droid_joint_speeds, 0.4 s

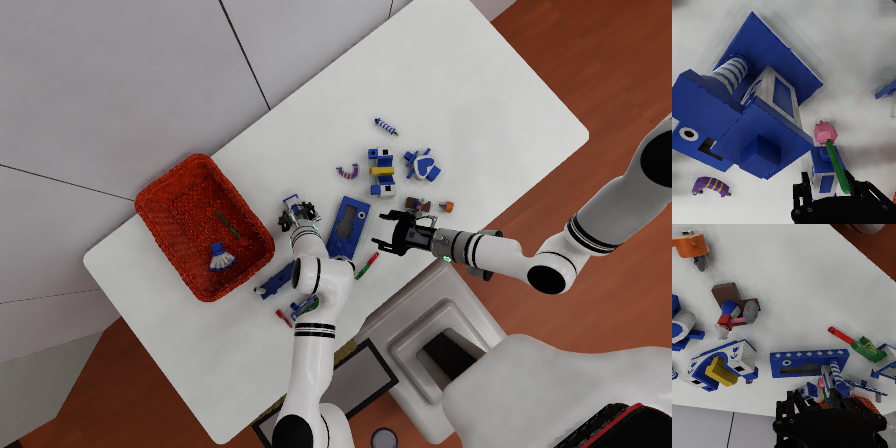R joints 85 89 -17 113 -5 -57 137, 364 -33 110, 58 38 -72, -55 83 0, 49. L joints -61 -106 -47 -44 -47 49 321, 526 93 27, 47 -9 -88, 20 98 1, 44. Camera 381 80 825, 8 -6 -100, -61 -79 0

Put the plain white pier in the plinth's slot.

[0.00, 0.00, 0.00, 0.00, 0.00, 0.00, 0.00, 0.21, -0.01, -0.02, -0.01, 0.05, -0.02, -0.02, 0.03, 0.27]
